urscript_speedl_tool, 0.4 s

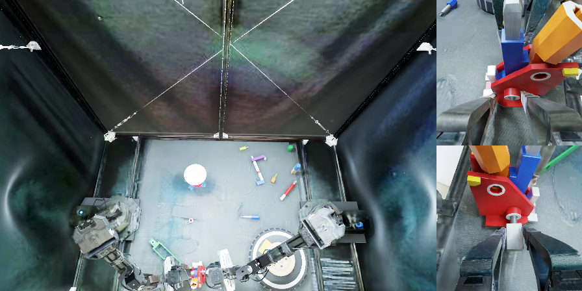R -14 1196 1, -74 67 -5, -19 -14 97, 20. L -92 1214 -6, 84 53 15, 18 0 -98, 29. Camera 1238, 2 90 44, 100 -2 0

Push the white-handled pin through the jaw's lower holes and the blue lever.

speedl(in_tool([0.013, 0.001, 0.015, 0.00, -0.03, 0.01]), a=5) # right
rq_move(195) # right
speedl(in_tool([0.001, -0.001, 0.003, 0.01, 0.00, 0.00]), a=5) # left
rq_move(138) # left
